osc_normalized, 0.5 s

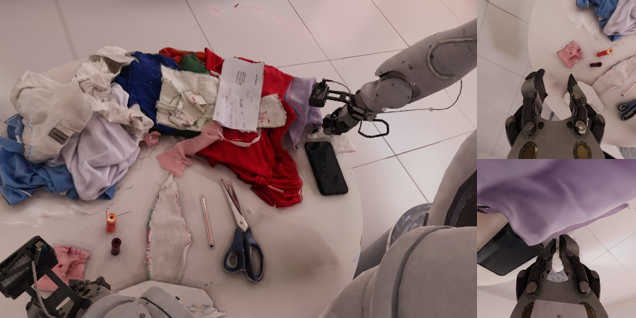R 424 -281 14, 18 15 -97, 65 -76 0, 5. L 222 463 168, 52 24 -82, 42 -91 0, 40. Camera 62 462 822, 36 -46 -81, -44 -85 28

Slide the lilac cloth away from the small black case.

[0.003, 0.004, -0.007, 0.000, 0.000, 0.000, 0.92, 0.000, 0.000, 0.000, 0.000, 0.000, 0.000, 0.30]
